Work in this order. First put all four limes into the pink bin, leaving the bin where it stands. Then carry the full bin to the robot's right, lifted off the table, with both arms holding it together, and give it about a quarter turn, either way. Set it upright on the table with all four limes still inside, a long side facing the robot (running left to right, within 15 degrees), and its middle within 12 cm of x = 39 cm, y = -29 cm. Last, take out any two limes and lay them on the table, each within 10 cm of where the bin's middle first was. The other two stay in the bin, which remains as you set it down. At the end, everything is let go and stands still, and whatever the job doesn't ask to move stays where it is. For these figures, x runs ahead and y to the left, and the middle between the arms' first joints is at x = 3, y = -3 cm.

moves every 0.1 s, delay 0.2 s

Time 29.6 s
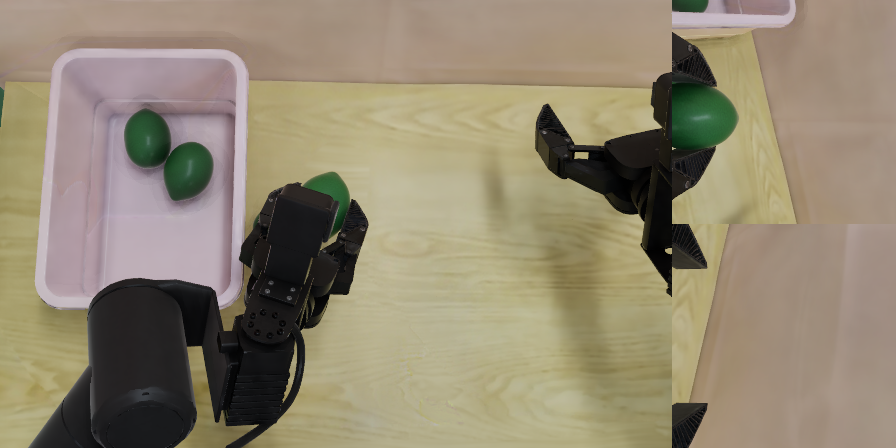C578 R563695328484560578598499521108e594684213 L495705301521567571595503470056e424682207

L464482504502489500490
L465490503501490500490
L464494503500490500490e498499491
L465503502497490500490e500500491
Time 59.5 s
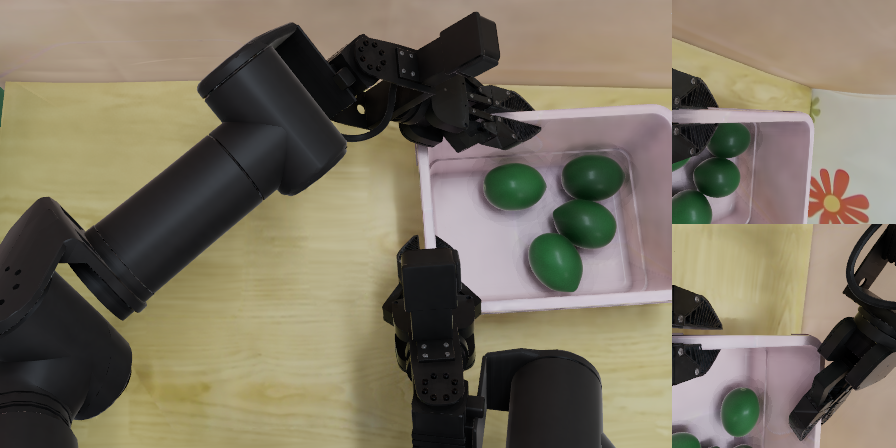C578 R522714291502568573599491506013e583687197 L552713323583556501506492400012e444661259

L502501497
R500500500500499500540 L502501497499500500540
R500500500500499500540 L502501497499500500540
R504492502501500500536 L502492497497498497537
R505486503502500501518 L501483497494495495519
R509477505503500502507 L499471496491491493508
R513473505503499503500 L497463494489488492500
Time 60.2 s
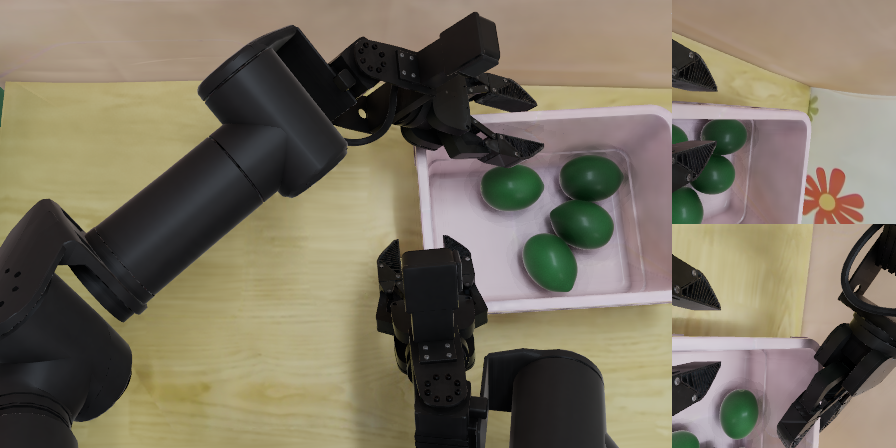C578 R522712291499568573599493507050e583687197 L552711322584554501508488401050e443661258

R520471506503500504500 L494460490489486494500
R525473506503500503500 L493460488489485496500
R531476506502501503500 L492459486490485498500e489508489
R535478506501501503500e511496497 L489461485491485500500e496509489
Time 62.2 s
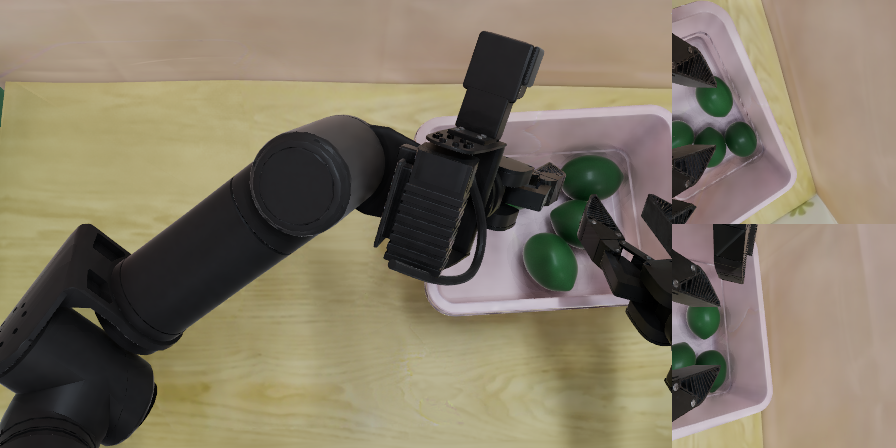C578 R567689296487565575599515504054e607674185 L544694307544582537587473458054e447667254

R508501501 L505524499500497502500e495497502
R507499502501500500500 L504529505503495503500
R507500501 L504522500501497502500
R506501501501501499500 L504521498500498500500
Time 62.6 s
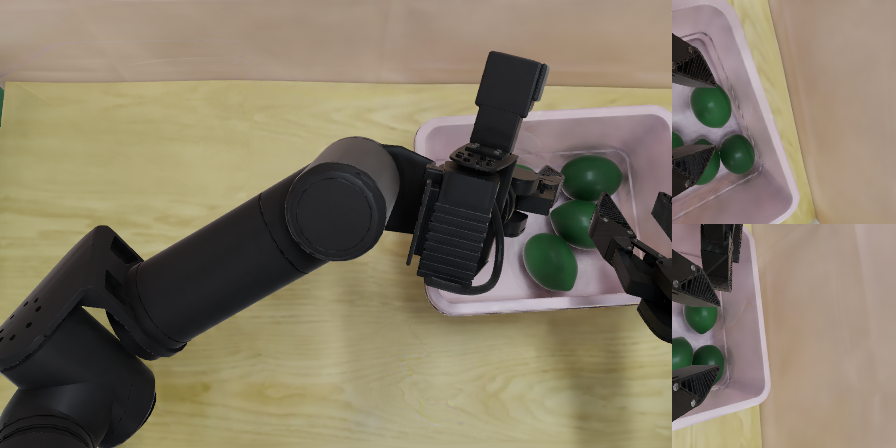C578 R569689297487564576599516504054e607673183 L545704309537583542591477464054e447668253

R505500501 L504522503502497500500e498500499
R503499501501500499500 L504526500501497501500e498500500
R503499501 L500515501
R502499501 L500511502501499500500
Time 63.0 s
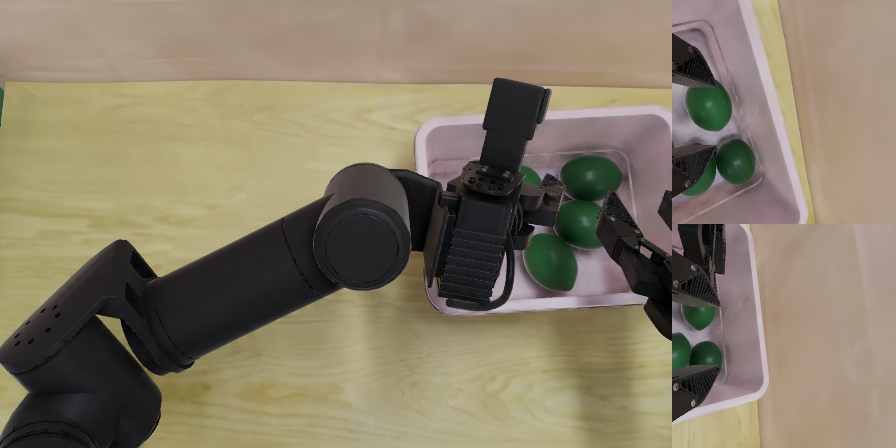C578 R571689298487563577599515504054e607673181 L548712308536582544592478468054e448670251

R503499501501500500500 L501511503502498500500
R503499501 L501513501
R503499500 L502511499501499500500e498498502
R501499501 L501509501e497497503
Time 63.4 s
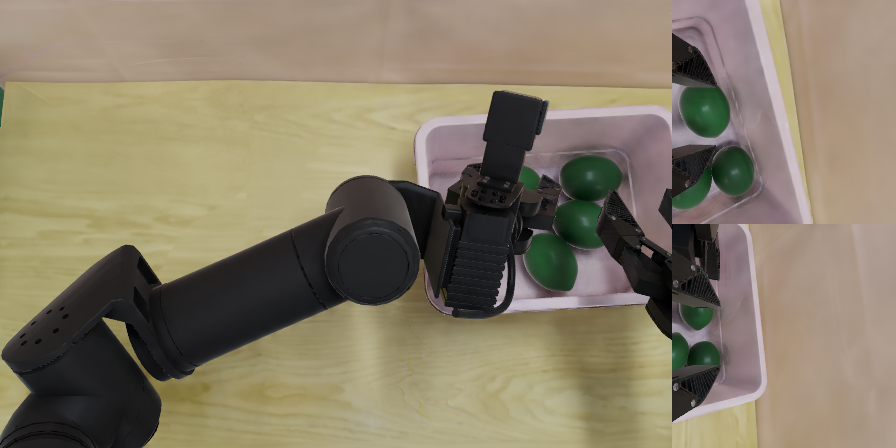C578 R571689298487562577599515505054e607673181 L548718309533581548593480469054e448670251

L499508502
R501499501501500500500 L500507503501499500500
L501507502
L501506500
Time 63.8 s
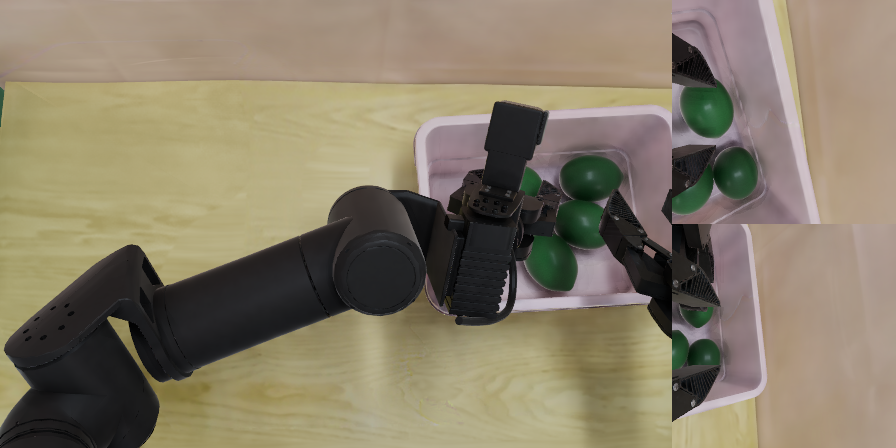C578 R572689298487562577599515504054e607673181 L549721309533581549593480470054e448670251

L500503501
hold
hold
hold
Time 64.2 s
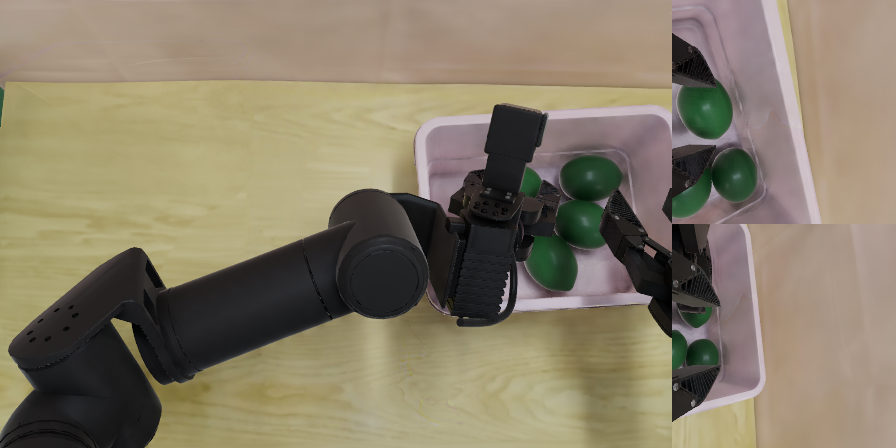C578 R572689298487562578599515504054e607673180 L549723310533580549593480470054e449670251

L501511502501500498533
L502520504501501496533
L498524501500501497525
L497514502500500499509
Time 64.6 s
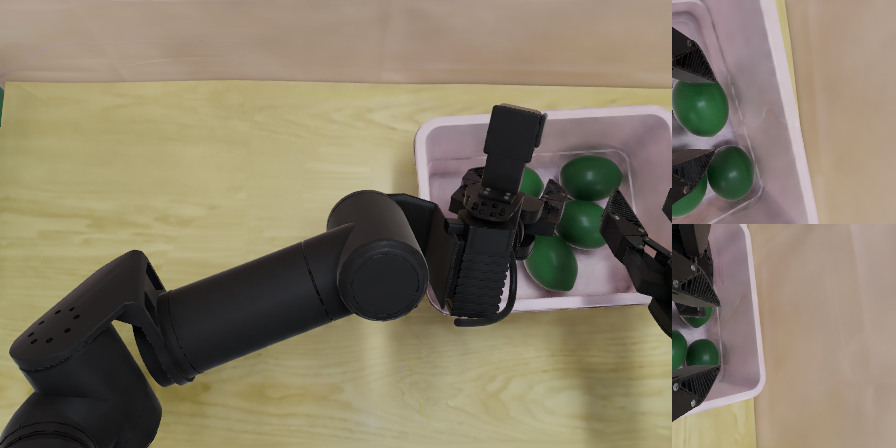C578 R572689298487562578599515504054e607673180 L551723310535579550593478470062e449671250

L499511502
L501510504499500501500
L501510503
L501507503
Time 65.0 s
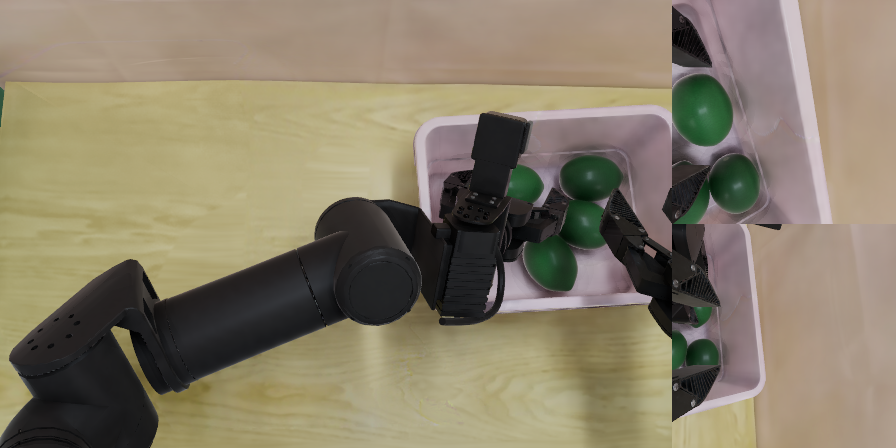C578 R572689298487562578599515504054e607673180 L550731311538578550592476469087e448672249

L500507503500500501500e502495507
L500507504e503494507
L501506504500500502500
L501506503
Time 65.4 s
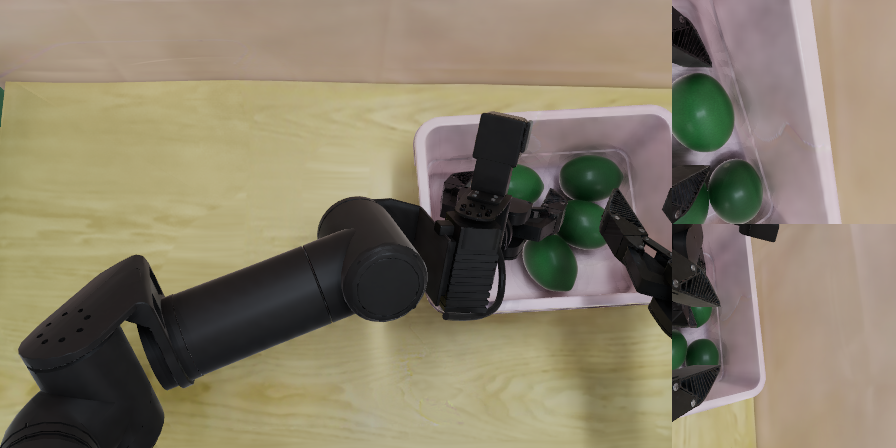C578 R572689298487562578599515504054e607673180 L551734312537579549592476469087e450671250

L501503502
hold
hold
hold
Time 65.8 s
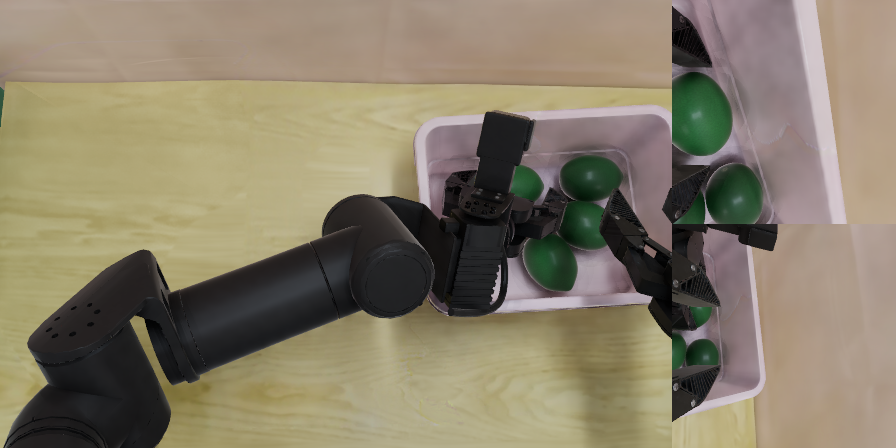C578 R572689298487562578599515504054e607673180 L551736313536580549592477469087e451671251

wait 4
L500499500499500500460
L500499500499500500460
L499499501500500500460
R500500501 L499500500500500500466
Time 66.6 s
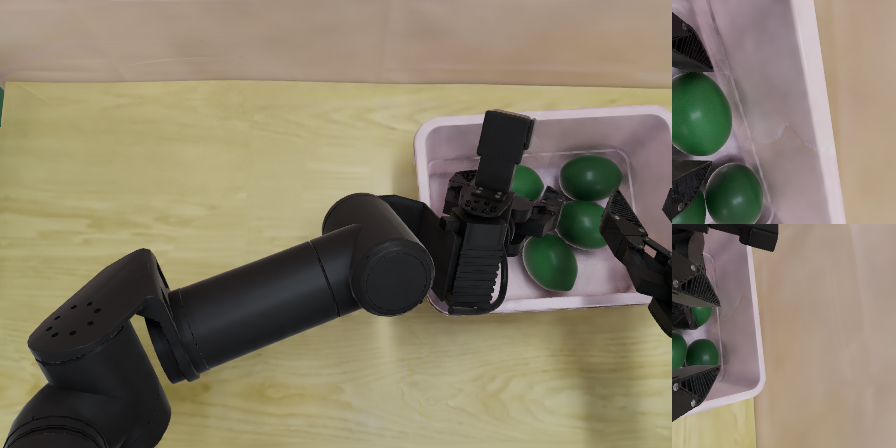C578 R572689298487562578599515504054e607673180 L551736313536580548592477469076e451670251

R500504498499499499500 L498492499501499500466
R499508495498499498500 L498484499502499499466
R498515491496498496500 L499471497503499498490
R495520488495497496500 L497464496504499498490e486496502
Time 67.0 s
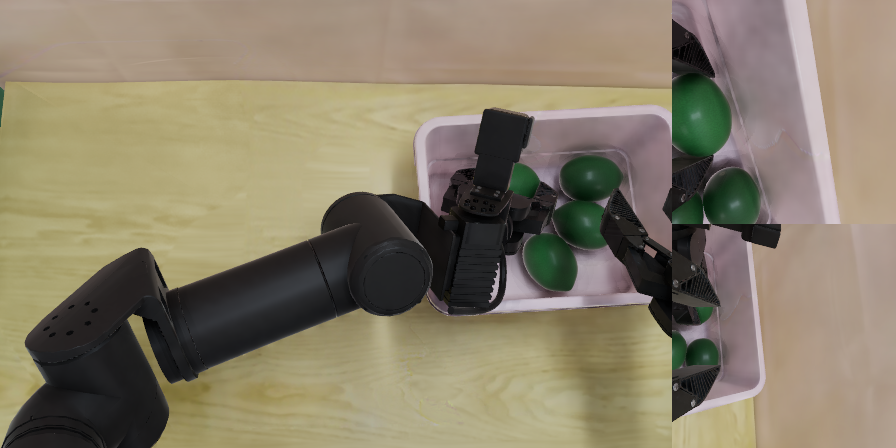C578 R572689298488562578599514504054e607673180 L550735314534580550593478470071e450670251

R493521490495496495500 L496461497505498497490
R490521491495496495500 L494462498506498498490
R488521495496496495500 L492462497506498498490
R485522497496495495500 L490462498506497497490
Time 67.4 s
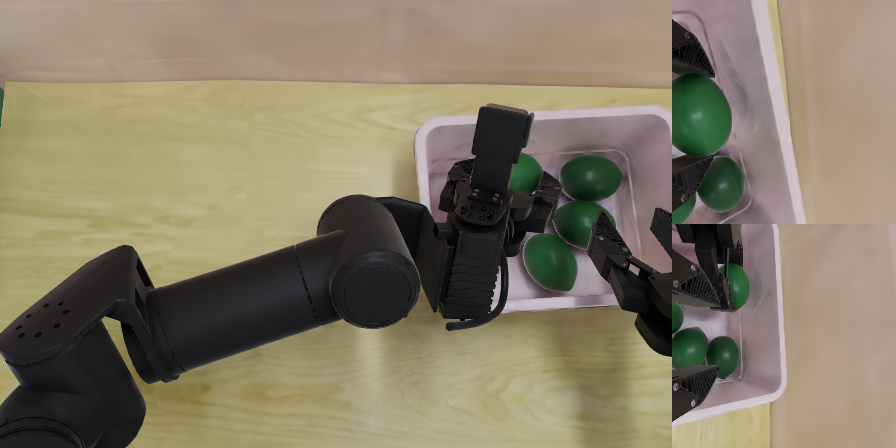C578 R570696294489566574599509507054e607672179 L548723313534576555593479472071e446669251

R482522499496494494500e509501517 L487463499506497497490
R480521502497493494500e510501521 L485466499507497498490
R476521506498491493500 L481468500507495498490
R473521508498489492500 L479471499507495497490
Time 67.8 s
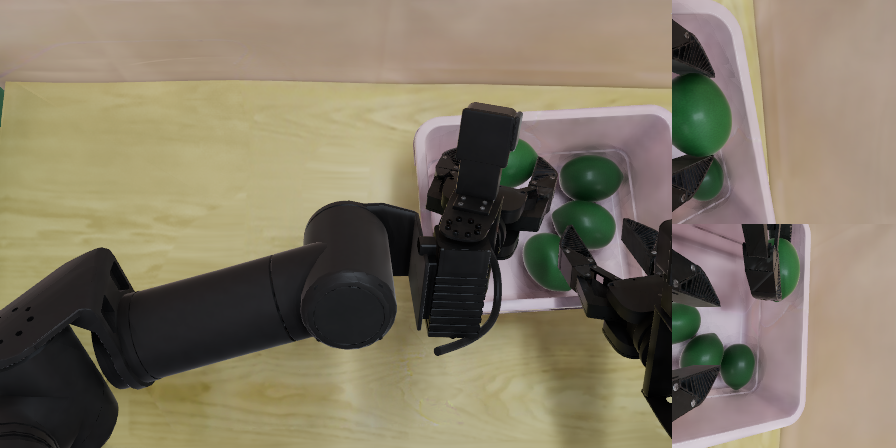C578 R565705293490571569599501514054e609673185 L542707313533570564594479475071e439669250

R470519511498487492500 L475476500507494498490
R470518514498486492500 L472480501507493499490
R471515516499484491500e509498550 L470486501507493499490
R471514517499483491500e511493553 L468491501506493499490
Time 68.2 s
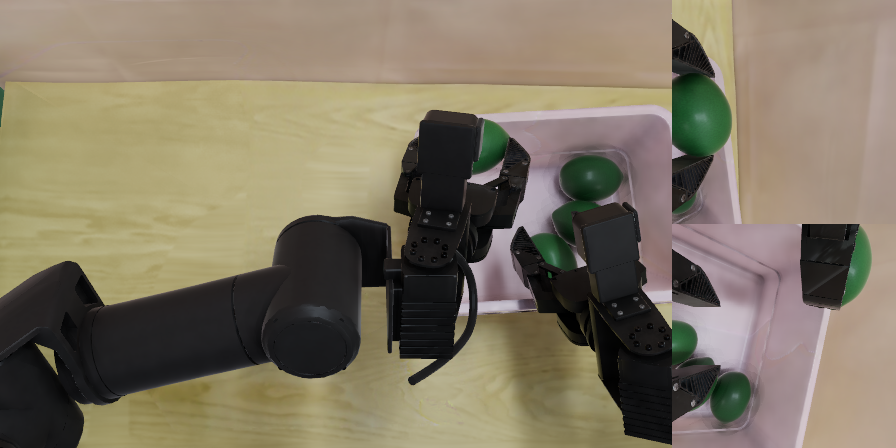C578 R554713297487575565595490529054e610675197 L532697315527562574596480481071e432668247

R476512516499482491500 L468497501505493499490
R479510514498482491500 L469500502505493500490e486508478
R484507513498483491500 L469505501503493501490e489509477
R486505512498483491500e509478548 L470508500502492500490
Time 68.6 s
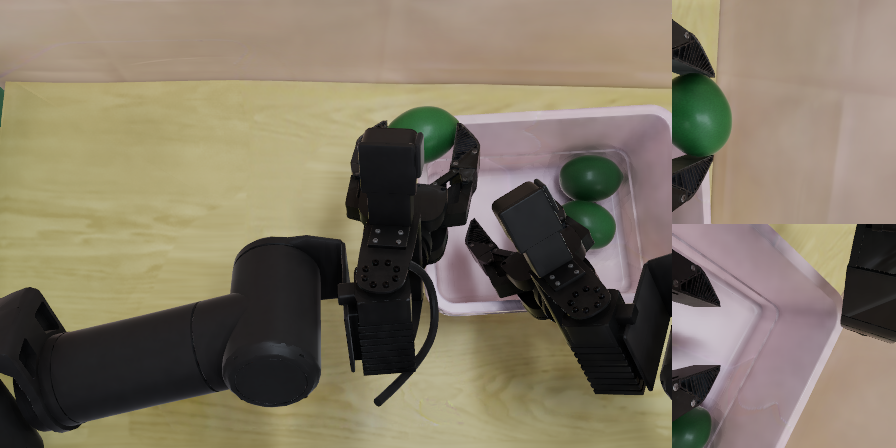C578 R543719302481578559583481552054e612673216 L518694317519554582598481490071e424669241

R491504511498482490500e513471547 L471509501503492500490
R495504511498482490500 L472511500502493501490
R498503508499483490500 L472514500501493502490
R499503506498483490500 L471515501501493502490e495506480
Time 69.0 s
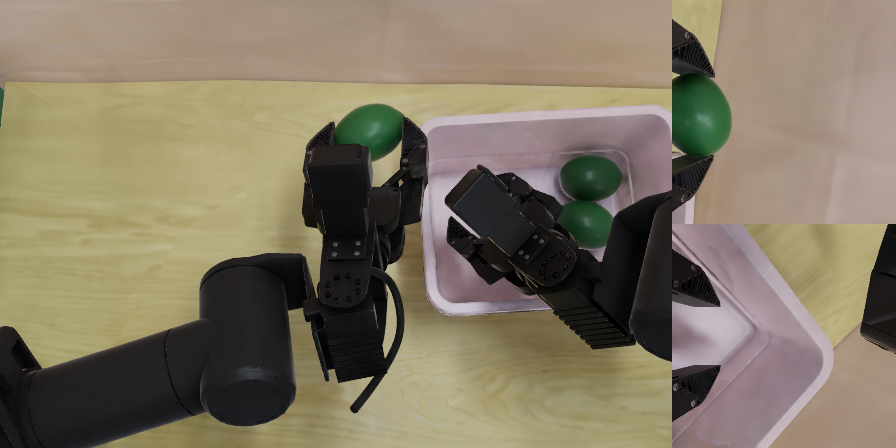C578 R536722306476583550565475572054e615666234 L505697318508550586598483501071e420672233

R502502504498483490500e507465533 L470518501501492502490e496508479
R505501504499484490500e508462531 L470520501500492502490
R509501504499484489500 L471520501500492502490
R510501502498483489500 L471519502500492503490
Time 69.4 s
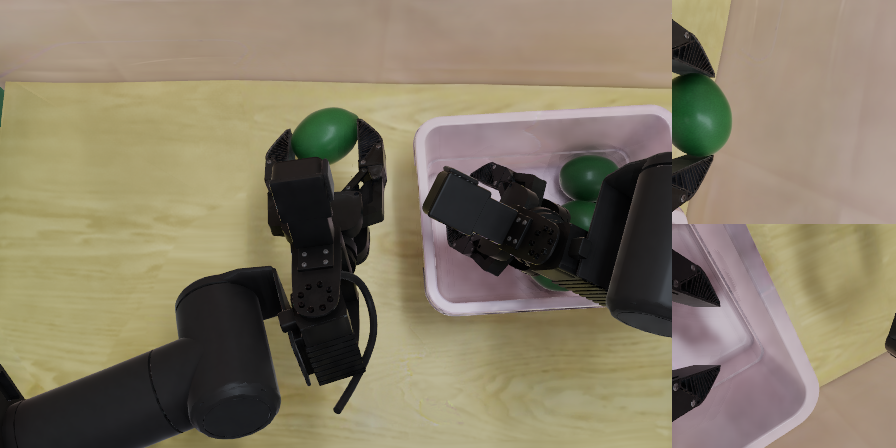C578 R535724306475588541541471586054e617655247 L494702319498548588598485511071e417673227

R511500501498484490500 L471520501499493503490
R512499500499484490500 L471520501499493502490e500506482
R514499498499484489500 L471520501499492502490e503508481
R516499497499484489500 L472521499498492502490
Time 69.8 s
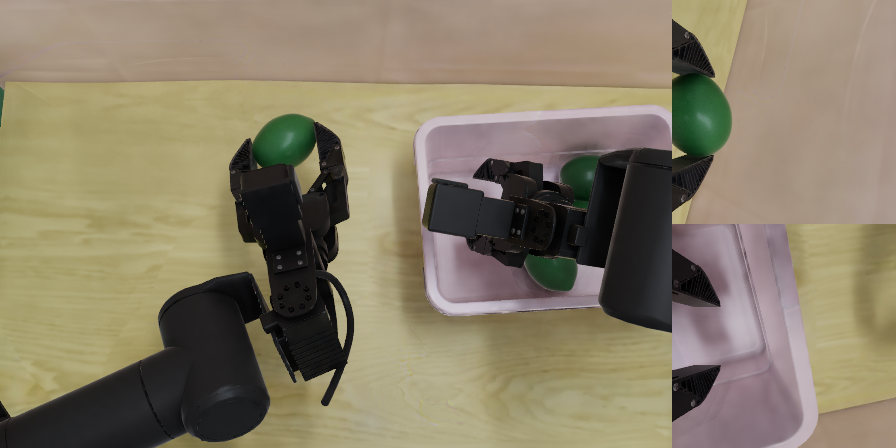C578 R538724306479592532515470594054e618642255 L482709320487547587597488521071e416674223

R518499497499484489500 L473520500498493502490
R520499497499484489500 L473519500499493502490
R521499497499484489500 L472519500499493502490e503505488
R523499496499484489500 L473520499498493502490e504506487
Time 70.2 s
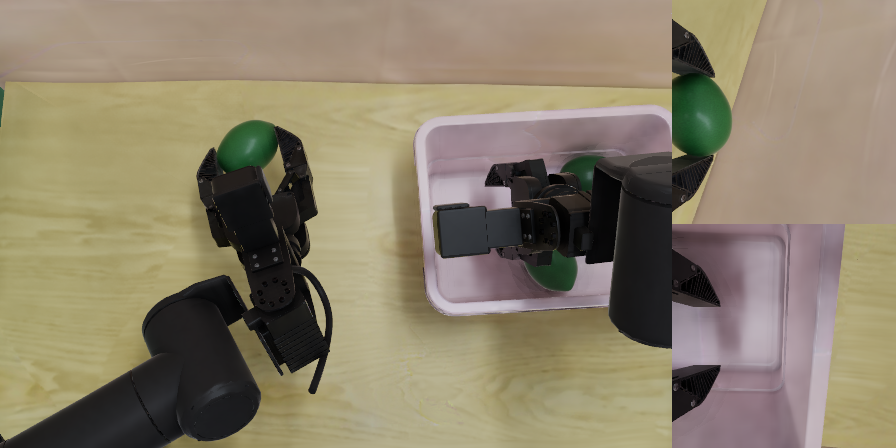C578 R543724304486596526487472595054e619630259 L471717320477548584594491531071e417676218

R524499496499484489500 L473520498497493502490
R525499496499485489500 L474518499498494502490
R526499496498485489500 L474517499498494501490
R527499496498485489500 L473518499498494501490
